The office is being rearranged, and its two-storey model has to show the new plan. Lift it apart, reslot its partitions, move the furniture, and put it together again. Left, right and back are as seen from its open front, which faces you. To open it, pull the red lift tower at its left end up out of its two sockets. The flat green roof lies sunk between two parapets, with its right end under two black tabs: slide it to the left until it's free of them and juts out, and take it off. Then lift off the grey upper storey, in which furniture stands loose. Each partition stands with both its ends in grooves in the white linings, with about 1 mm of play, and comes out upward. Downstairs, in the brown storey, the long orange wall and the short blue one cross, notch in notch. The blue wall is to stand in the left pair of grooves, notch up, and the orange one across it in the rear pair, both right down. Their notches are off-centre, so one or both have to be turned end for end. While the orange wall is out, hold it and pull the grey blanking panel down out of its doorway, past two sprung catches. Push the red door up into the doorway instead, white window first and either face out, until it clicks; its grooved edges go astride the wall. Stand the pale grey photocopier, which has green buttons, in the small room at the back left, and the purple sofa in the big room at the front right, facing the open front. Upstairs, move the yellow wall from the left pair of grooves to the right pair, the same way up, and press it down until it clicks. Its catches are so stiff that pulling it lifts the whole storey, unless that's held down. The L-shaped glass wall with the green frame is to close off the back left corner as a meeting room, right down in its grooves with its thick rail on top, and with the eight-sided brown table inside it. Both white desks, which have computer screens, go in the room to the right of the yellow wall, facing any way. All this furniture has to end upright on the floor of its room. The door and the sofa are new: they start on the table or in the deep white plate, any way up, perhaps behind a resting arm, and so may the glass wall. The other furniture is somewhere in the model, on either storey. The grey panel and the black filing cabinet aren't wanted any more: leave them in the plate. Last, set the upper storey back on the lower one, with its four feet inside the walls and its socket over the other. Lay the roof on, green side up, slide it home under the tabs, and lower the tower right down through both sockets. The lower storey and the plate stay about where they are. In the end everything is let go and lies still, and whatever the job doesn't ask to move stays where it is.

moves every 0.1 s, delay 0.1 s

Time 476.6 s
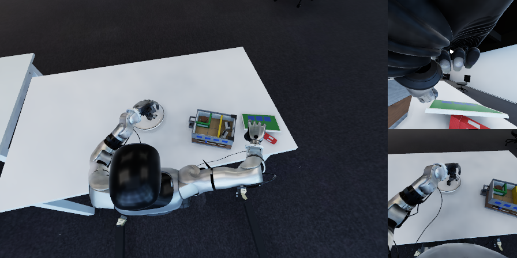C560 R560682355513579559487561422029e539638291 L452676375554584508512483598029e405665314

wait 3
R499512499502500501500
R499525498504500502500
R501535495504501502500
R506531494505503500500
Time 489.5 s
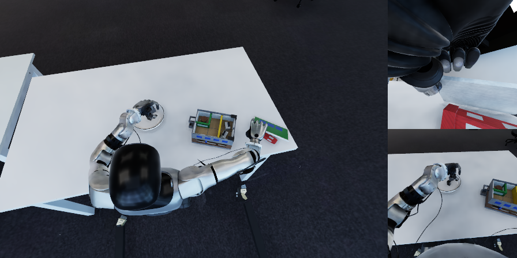C560 R567690363519573566478569431009e537649304 L452676375554584508512483598029e405665314

R496506498
R495509497500499501506
R495509497500499501507
R496507499
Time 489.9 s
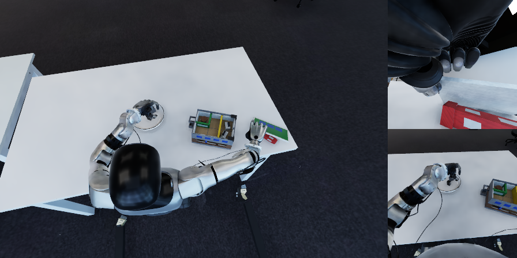C560 R567692362519572566479569431009e537649304 L452676375554584508512483598029e405665314

R497504500
R498502501
R498501501500494500500
R498501501500489500500
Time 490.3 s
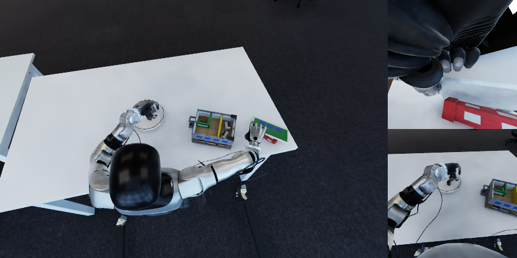C560 R566692362519572567479569431009e537651304 L452676375554584508512483598029e405665314

R497501501500484500500
R497499502500483501500
R496497503501488501500
R497494504502494501500
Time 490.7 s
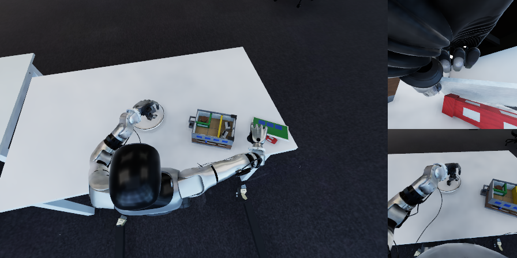C560 R567694361508573567490568427010e536657304 L452676375554584508512483598029e405665314

R498495503
R499498502
hold
hold
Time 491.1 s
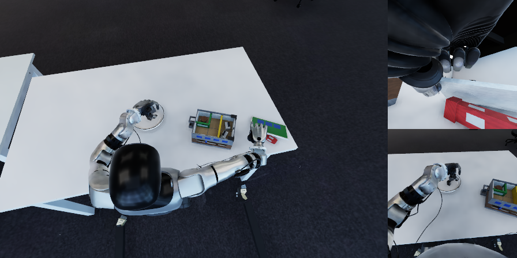C560 R566693361506573568492568428010e535660304 L452676375554584508512483598029e405665314

R500499501501500501520
R500499500501500501520
R500499500500500500511
hold
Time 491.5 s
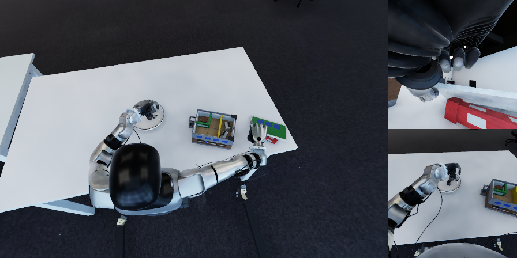C560 R566693362505572569492569428027e535660303 L452676375554584508512483598029e405665314

hold
R500503499
R500502499
hold
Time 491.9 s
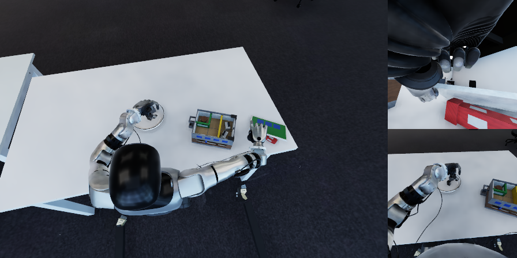C560 R566693362505572569492569428027e535660304 L452676375554584508512483598029e405665314

hold
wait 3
R500502499
R500505498501501500500
R500507498501502500500
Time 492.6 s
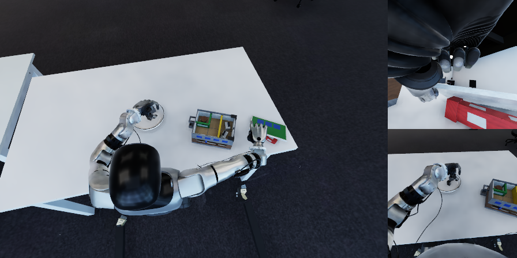C560 R566694361505573568492568427027e535660303 L452676375554584508512483598029e405665314

R500506499502503501500
R501508498501503501500
R500509498501503501500
R500505499
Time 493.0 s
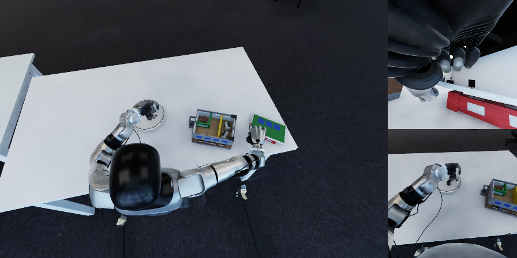C560 R565696360506573568491568428027e535661303 L452676375554584508512483598029e405665314

hold
hold
R502500502
R503500503
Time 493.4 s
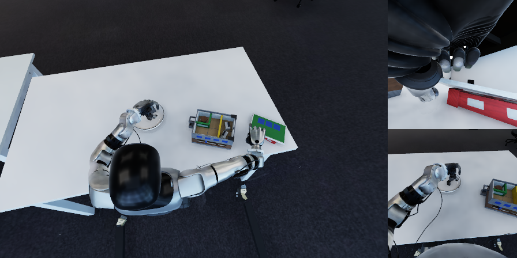C560 R565697360507573568490569428027e534663303 L452676375554584508512483598029e405665314

R504498505
R504497506
R503497505
R503497502
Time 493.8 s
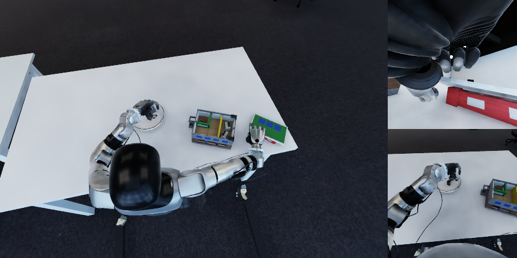C560 R566697362508573568490569428027e533666303 L452676375554584508512483598029e405665314

R502498501
hold
hold
hold
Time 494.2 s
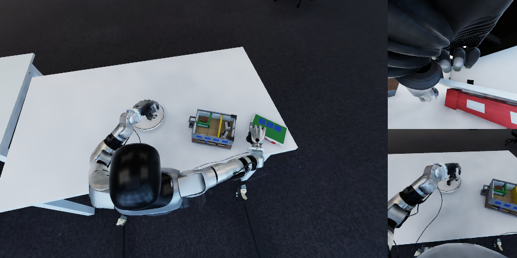C560 R566697362508572568489569428027e533667303 L452676375554584508512483598029e405665314

hold
hold
R500499501
R500499502
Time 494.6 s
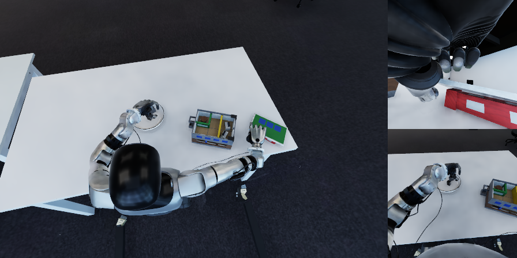C560 R566697362508572569489569429027e532667303 L452676375554584508512483598029e405665314

R500499502500500500482
R501499502500500500482
R500499502500500500491
hold
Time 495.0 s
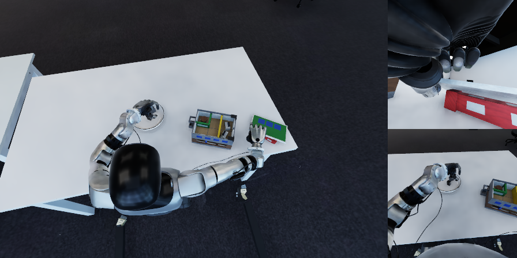C560 R567697362508572569489569429013e532667303 L452676375554584508512483598029e405665314

hold
hold
hold
hold
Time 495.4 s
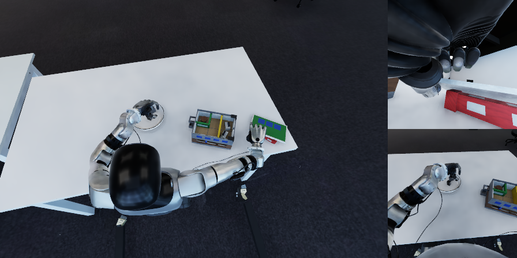C560 R566696363508572569489569429013e532667303 L452676375554584508512483598029e405665314

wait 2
R501496501
R502491502
R503488503
R503487502
R503488502
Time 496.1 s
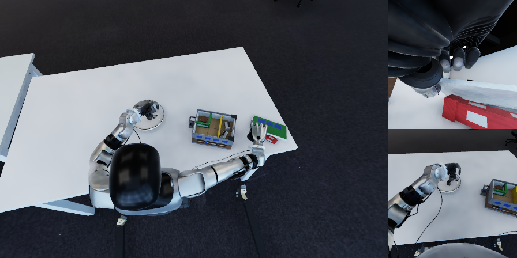C560 R567694364508572569489569429013e533666304 L452676375554584508512483598029e405665314

R504488503
R504489503
R504490503e501497501
R505489504500500499490e500499501
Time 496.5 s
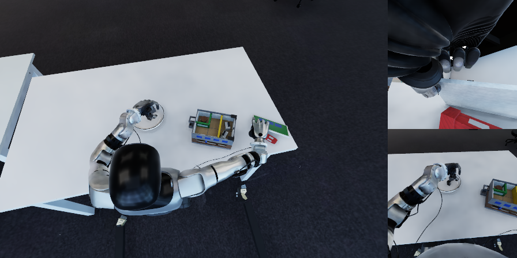C560 R568689365507572569489569429012e534662304 L452676375554584508512483598029e405665314

R506487505500500500490
R506487505
R504490503502501499500
R503492501
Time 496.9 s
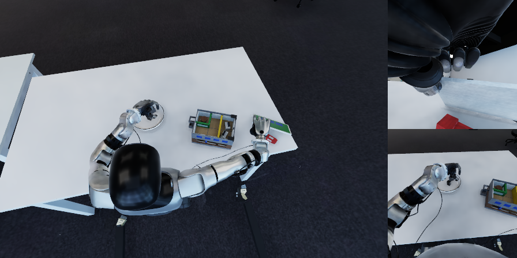C560 R569687367508574567489567427007e534662305 L452676375554584508512483598029e405665314

R502495501
R502495501
R502495500
R502496500
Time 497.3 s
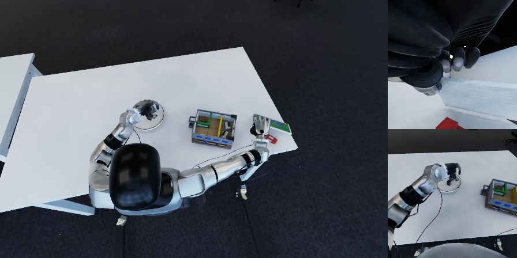C560 R569686367508573568489568428007e534662305 L452676375554584508512483598029e405665314

R502497500
R502498500
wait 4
R499496499
R500494499500498501498
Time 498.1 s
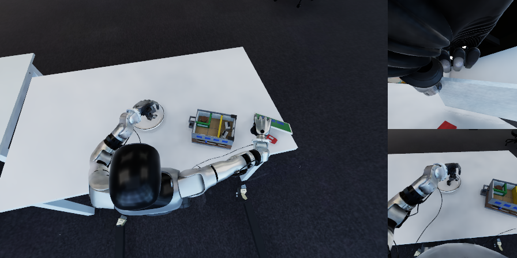C560 R570685367509572569489569429007e534662305 L452676375554584508512483598029e405665314

R499495499
R496498499499500501498
R495496499e508465499
R495493498e509458497
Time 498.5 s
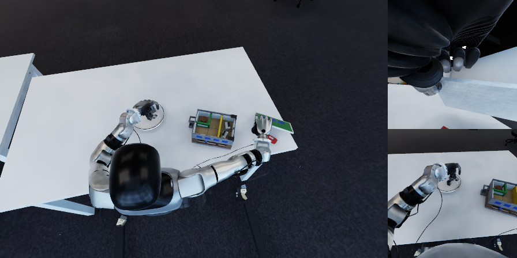C560 R570681368508570571489571431007e535658304 L452676375554584508512483598029e405665314

R494497492496501499498
R486512492492497501498
R491501495496498500498
R492504498496498500498
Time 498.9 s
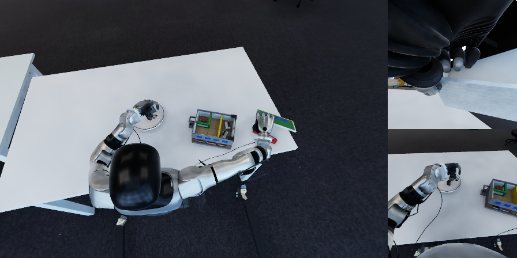C560 R569676365510570571487571431007e537646302 L452676375554584508512483598029e405665314

R489489500493496500498
R487471500491494500498
R480461499492491498498
R470465500492487496498
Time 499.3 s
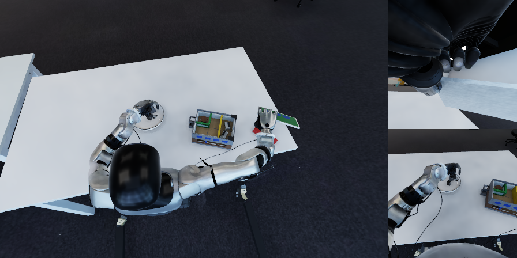C560 R568665364509573568489569428007e538639296 L452676375554584508512483598029e405665314

R460467503495484493498
R453467505497482490498
R449474506499482488498
R448478505500483487498
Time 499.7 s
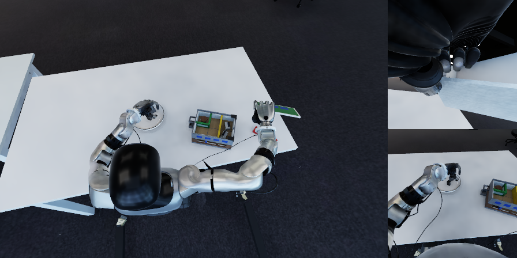C560 R559654363506574567503567425007e538636287 L452676375554584508512483598029e405665314

R453484505501486488498
R452486504502487487498
R450488503502487486498
R452489502502487486498
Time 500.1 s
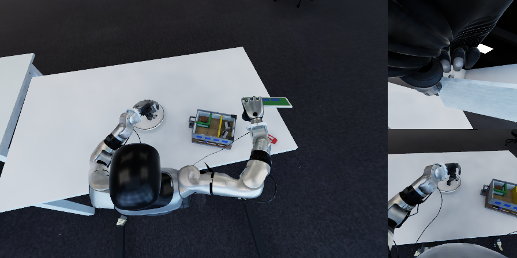C560 R547650363507573568520565427007e538635282 L452676375554584508512483598029e405665314

R451491502501488485498
R450493502501489483498
R452494502501490484498
R451496502500490483498e499494504
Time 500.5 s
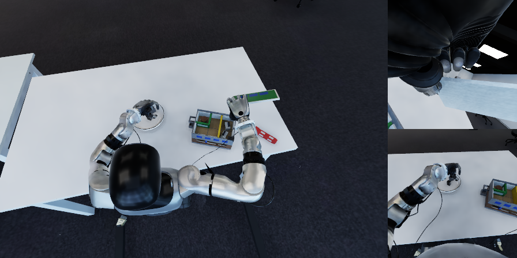C560 R533648363511572568537561429007e538635279 L452676375554584508512483598029e405665314

R450498502499491482498e500494507
R452497502500492483498
R451497502502492483498
R453503502502494483498
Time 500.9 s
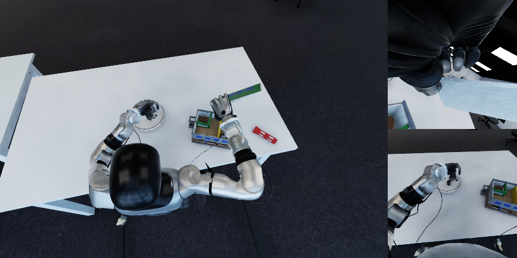C560 R519650363520572566552549430007e538634282 L452676375554584508512483598029e405665314

R455504502502494484498
R456506502502495485498
R457508502502496484498
R459508501503495486498
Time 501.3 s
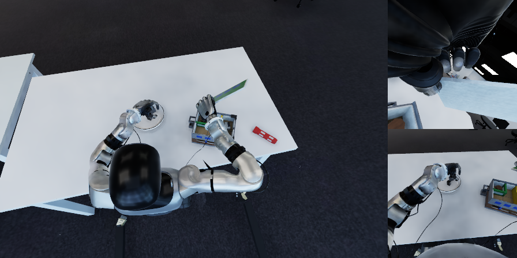C560 R505654364530570565562537431007e538635290 L452676375554584508512483598029e405665314

R463509501506496489498
R468512502508498492498
R468515501510498495498
R470512500513497498498
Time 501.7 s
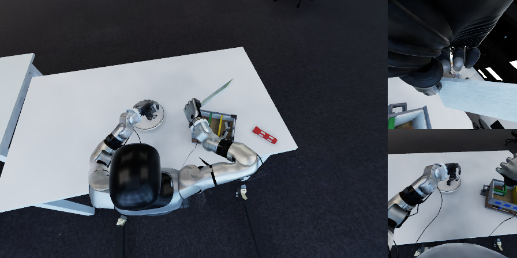C560 R496662366538564567566532432007e536638302 L452676375554584508512483598029e405665314

R472505495516495506498
R475500491518493513498
R479492488518493519498
R478487486517492521498
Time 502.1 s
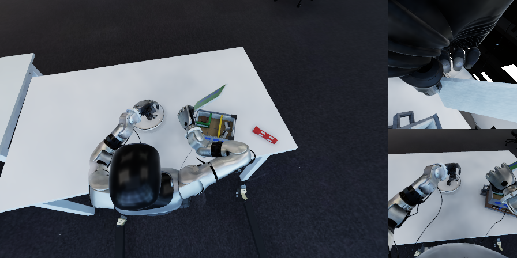C560 R490667364530558576563547438007e534646309 L452676375554584508512483598029e405665314

R479483485516492522498
R481483484515493523498
R485483484514495523498
R487482485514496523498e495531497
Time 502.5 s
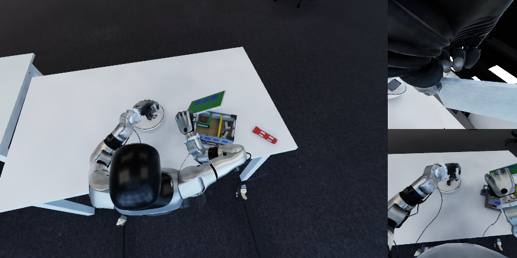C560 R486666360515553584552568448007e532655311 L452676375554584508512483598029e405665314

R491482487513497520498e496529493
R493481490512498517498
R496479491513499516498
R497484489511500517498
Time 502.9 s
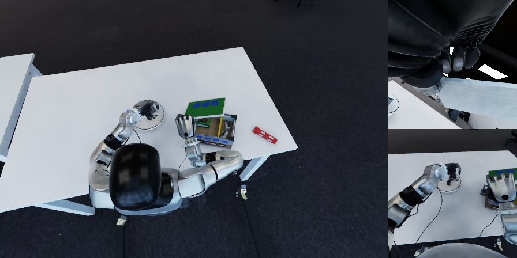C560 R485665358507548587539579453007e531663309 L452676375554584508512483598029e405665314

R501492488510502519498e492537478
R503493490511503519498e490535478
R502488494511502513498
R502492496508501509498
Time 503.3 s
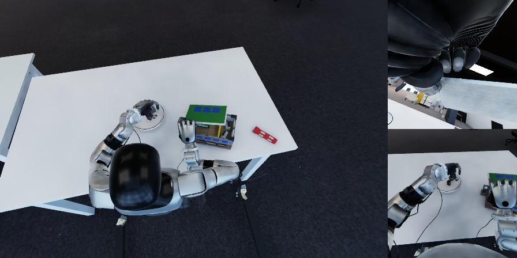C560 R487666355503542591520588458007e529674303 L452676375554584508512483598029e405665314

R501497496504500507498
R500502496502499507498e496511488
R499503496501498507498e496512486
R499500497502499507498
